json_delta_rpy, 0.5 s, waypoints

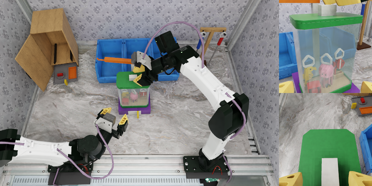R 302 10 281, -3 82 -57, 100 4 0, 45. L 168 88 204, 91 -43 0, -43 -91 0, 64. Camera -153 -5 943, 49 0 -87, 0 -100 0

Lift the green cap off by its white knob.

{"right": {"position": {"x": 5.0, "y": 12.1, "z": -22.7}, "rotation": {"roll": -1.0, "pitch": -0.5, "yaw": -1.3}}, "left": {"rotation": {"roll": -0.1, "pitch": 0.0, "yaw": 0.0}}}
